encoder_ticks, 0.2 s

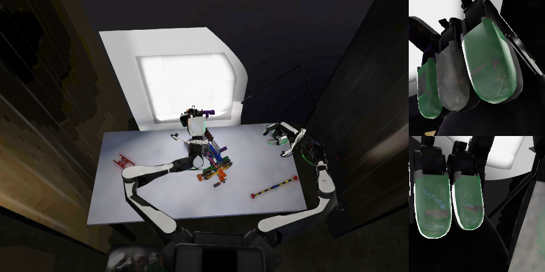R joints -32 -52 105 124 -53 -107, 490 -259 300, -17 94 31, -98 -20 9, 37, tips 44 108 75, 49 45 80, 24 79 11, 36 79 -5, 51 78 -21. L joints 8 -71 50 139 79 -6, 533 147 423, 92 21 -32, 35 -14 92, 16, tips 21 -97 66, 22 -52 69, 16 -78 7, 32 -76 -5, 50 -74 -17. Camera -192 45 1306, 56 2 -83, 3 -100 0
1682,1461,3241,3457,1441,829,37,44,108,75,49,45,80,24,79,11,36,79,-5,51,78,-21,2144,1236,2618,3633,2943,1984,16,21,-97,66,22,-52,69,16,-78,7,32,-76,-5,50,-74,-17

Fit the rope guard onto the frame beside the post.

1687,1461,3247,3447,1439,835,42,44,107,75,49,46,80,24,79,11,36,79,-5,51,78,-21,2151,1185,2631,3655,2950,2003,0,21,-97,66,22,-52,69,16,-78,7,32,-76,-5,50,-74,-17
